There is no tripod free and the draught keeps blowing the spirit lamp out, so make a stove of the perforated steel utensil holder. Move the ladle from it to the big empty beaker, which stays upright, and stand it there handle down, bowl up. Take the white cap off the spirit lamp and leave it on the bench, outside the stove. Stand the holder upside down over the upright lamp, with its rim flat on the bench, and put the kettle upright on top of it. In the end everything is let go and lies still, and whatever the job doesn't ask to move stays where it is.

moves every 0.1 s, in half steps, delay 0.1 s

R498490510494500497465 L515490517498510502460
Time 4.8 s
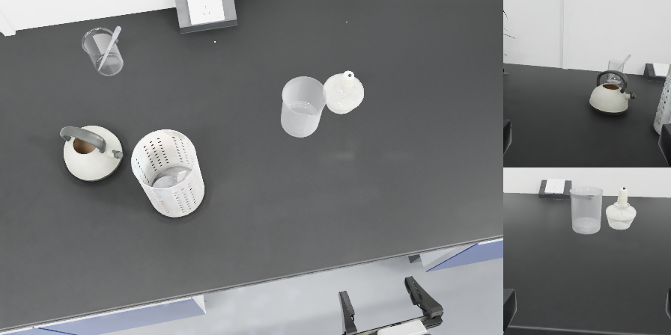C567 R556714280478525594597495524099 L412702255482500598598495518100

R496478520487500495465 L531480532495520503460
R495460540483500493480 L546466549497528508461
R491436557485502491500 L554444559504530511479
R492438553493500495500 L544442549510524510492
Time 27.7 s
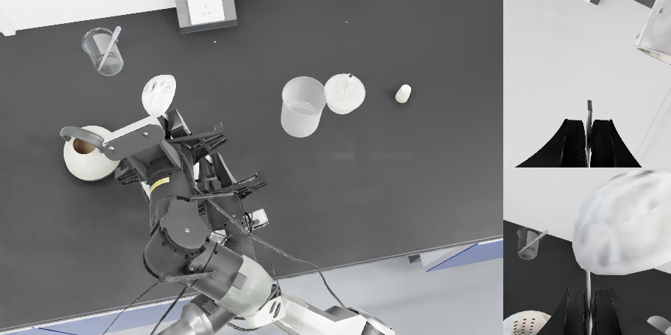C567 R473656331485537592590466528002 L484688330474511596410533472014

L500502498500500500531
L500500500500500498511
hold
hold
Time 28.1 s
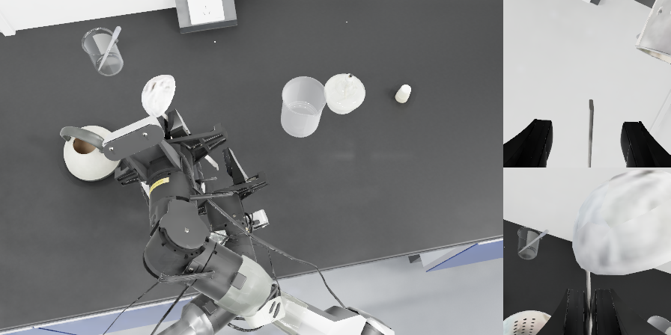C567 R472656331485537592590466529002 L484688330474511596410533472044

hold
hold
L505506487496510497500
L509512473492520499500
R514488511504502503499 L507520452485530493506
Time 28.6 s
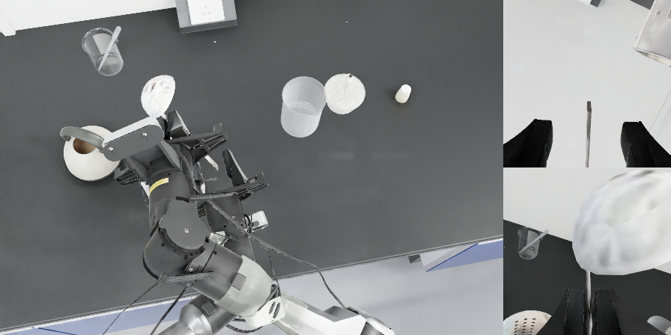C567 R472656331485537592590466529002 L484689328477513597409533474044

R527478521506504503499 L505522438480536486506
R537472531506506503499 L492522433476528477500
R544466537508506503499 L481522436473520471500
R546462539509506504499 L478522445470510464500
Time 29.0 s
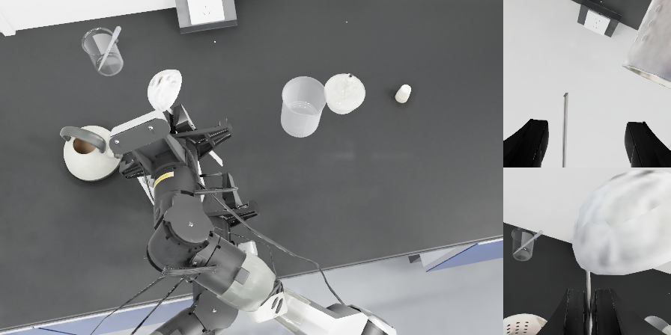C567 R476655335487536593591466525002 L483691318496525597409540486050

R544464539509506504499 L474526453467504459500
R543468541512506502499 L482528466465500457500
R543470543512508500499 L486528475465498457500
R543476544512508500499 L495526485467496457500
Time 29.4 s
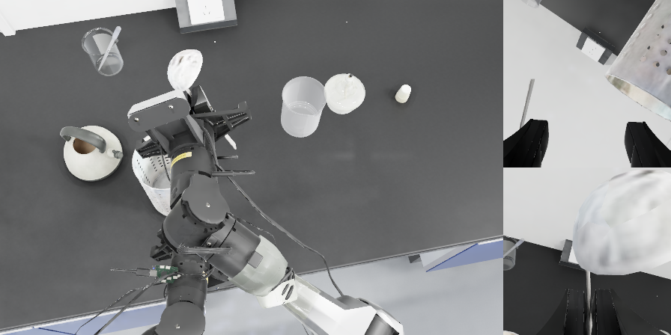C567 R483652341491532594592466520002 L479691311503539592420557479050

R543482544511510498499 L502524488468496455500
R538490546511510498499 L507520493470496456500
R536496547511510496499 L514512499470496452500
R533502551511510496499 L518506503473494450500
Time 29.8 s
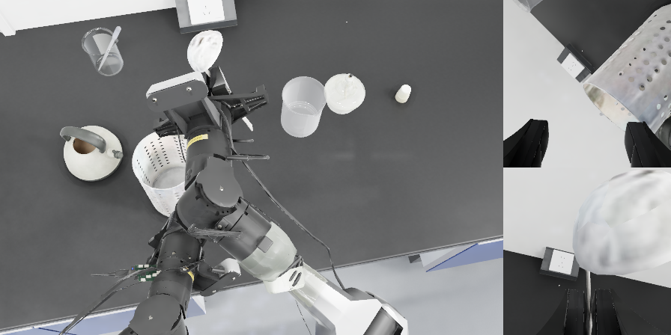C567 R489650348498527596592464513002 L475693309505551586436567463050

R533508551509510496499 L521502506475494451500
R533512551509510496499 L523498508477494449500
R534514549507510495499 L524494511477492447500
R534516549507510493499 L526492515477492447500
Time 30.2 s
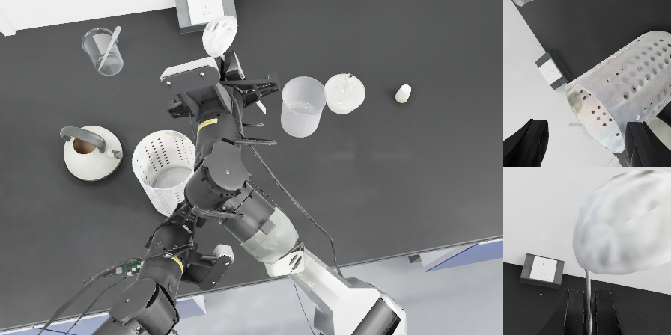C567 R494651355504523597592462506002 L473693310508561579456573448050

R534518549507510493499 L527490519479490447500
R536520547507510493499 L525492521479490447500
R536520545507512493499 L524496525477488447500
R539522544507512493499 L524500527477488447500
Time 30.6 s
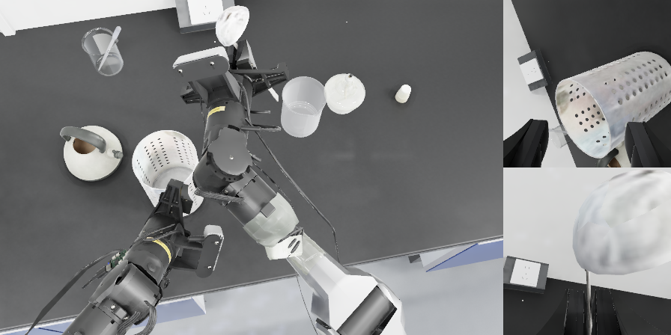C567 R499655363510519598591458499002 L471691311514569571478573435050

R539522544507512493499 L525498529477488447500
R539522542507512495499 L525496531480488445500
R541524540505512495499 L522494533480486445500
R542526538505514495499 L522494535480486445500
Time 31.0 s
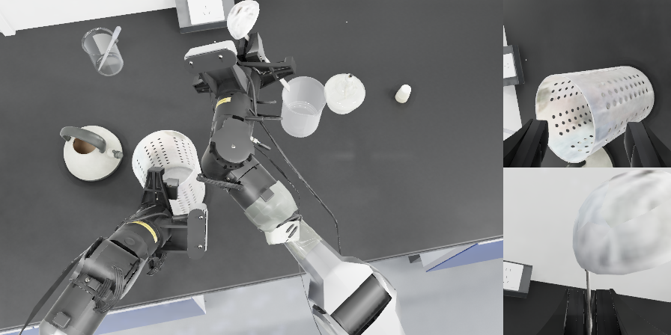C567 R503659370515516598589455493002 L469692312521576562499563423050

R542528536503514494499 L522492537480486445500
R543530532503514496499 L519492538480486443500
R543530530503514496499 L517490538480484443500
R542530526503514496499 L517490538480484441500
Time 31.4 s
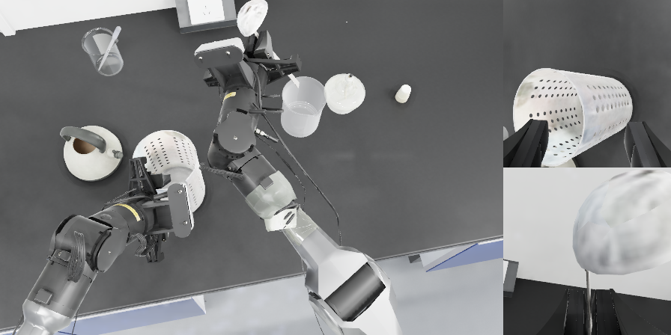C567 R507666375520514597588453489002 L467693314531580551518548414050

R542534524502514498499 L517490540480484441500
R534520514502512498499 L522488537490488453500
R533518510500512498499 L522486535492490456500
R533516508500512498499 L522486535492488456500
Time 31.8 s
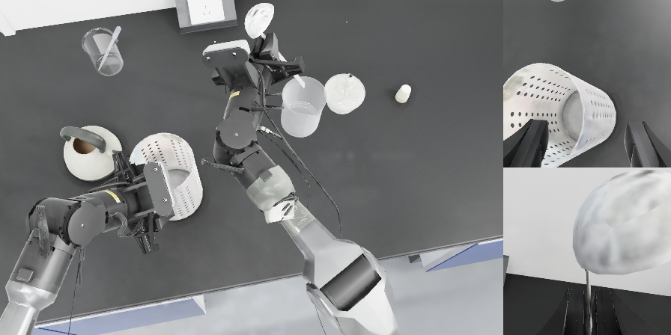C567 R509672379523514596587452486002 L465694315540580544531533411050

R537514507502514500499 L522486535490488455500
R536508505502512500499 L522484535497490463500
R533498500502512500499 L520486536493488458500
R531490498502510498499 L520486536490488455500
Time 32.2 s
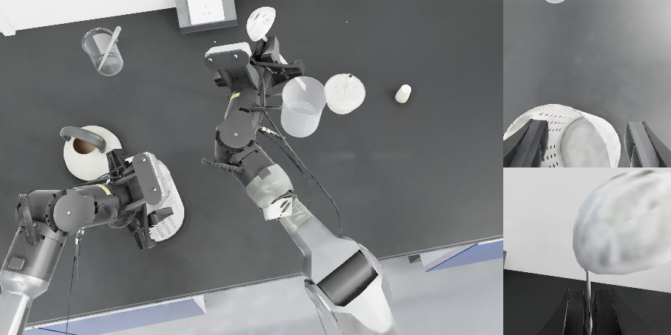C567 R510676380525515596586452485002 L464695316547580539537522410050

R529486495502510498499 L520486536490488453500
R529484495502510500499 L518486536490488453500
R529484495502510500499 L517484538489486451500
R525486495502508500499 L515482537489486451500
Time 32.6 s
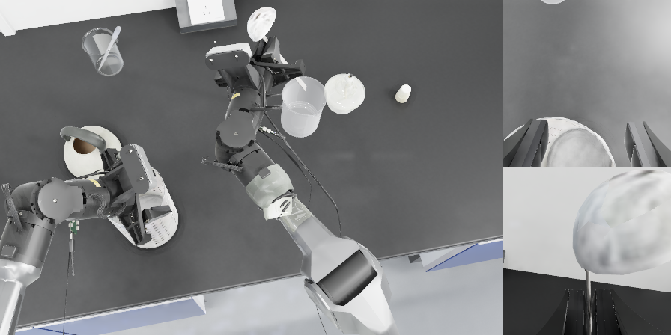C567 R511676381525514596586452484002 L462697317555577533542508410050

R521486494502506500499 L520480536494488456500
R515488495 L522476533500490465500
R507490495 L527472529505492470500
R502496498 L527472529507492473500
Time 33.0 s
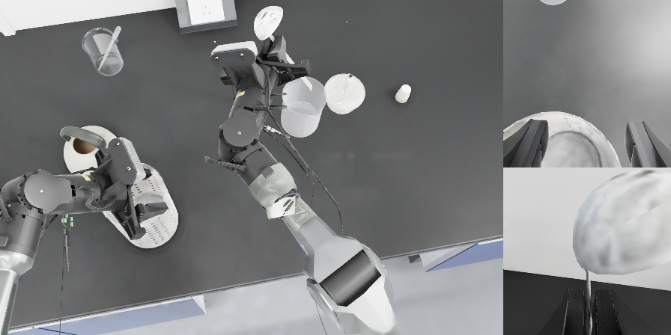C567 R513674380528514595586452482002 L461697318559575530545500411050

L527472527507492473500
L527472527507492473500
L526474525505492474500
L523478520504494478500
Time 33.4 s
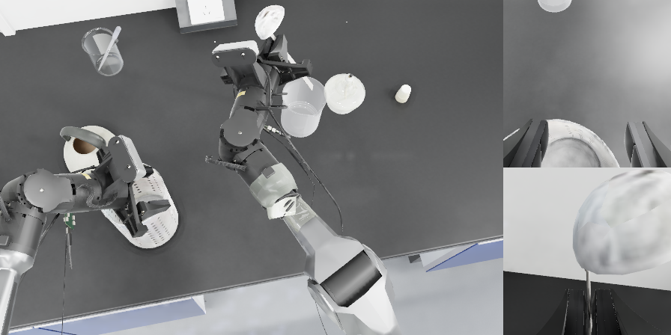C567 R514674380528514595586452481002 L462697320562572532547500411050

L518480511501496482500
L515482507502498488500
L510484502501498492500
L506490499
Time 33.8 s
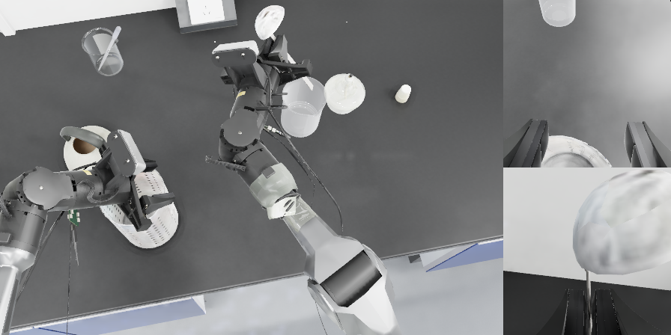C567 R514674380528514595586452481002 L464695321565567534548498412050

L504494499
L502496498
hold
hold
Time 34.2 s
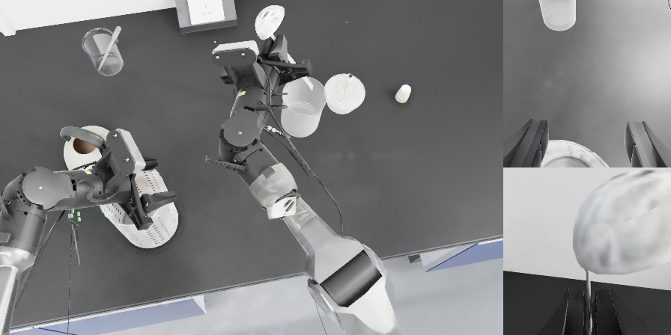C567 R514674380528514595586452481002 L464695322566567535549497413050

hold
L485486481502500502500
L470474464505500505500
L453476447507502507500
L443484437506502511500
L458500452502502511500
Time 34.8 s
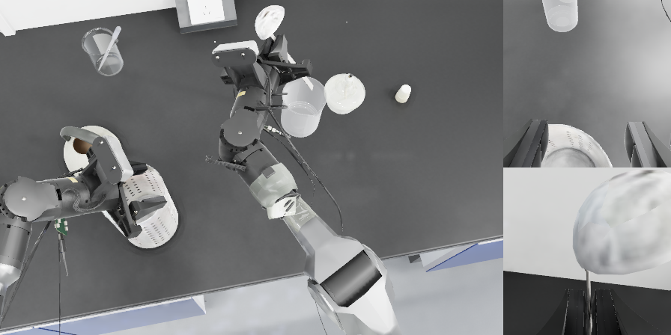C567 R514674380528514595586452481002 L459689315565566538549502413050

L463518459498504510500
L464530463494504509500
L466536461494506509500
L471532468494504509500
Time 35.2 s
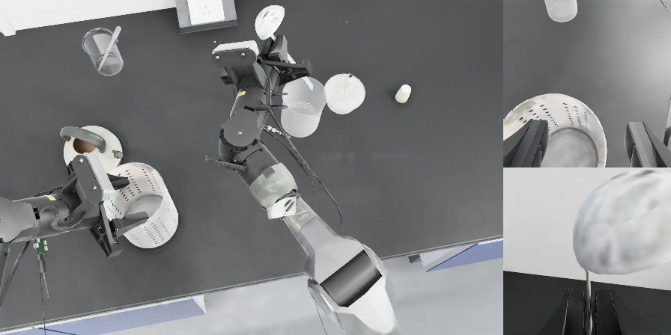C567 R514674380528514595586452481002 L453690310563568539549504413050

L478532474495504507500
L484534479493504507500
L485536481491504504500
L487536483491504504500
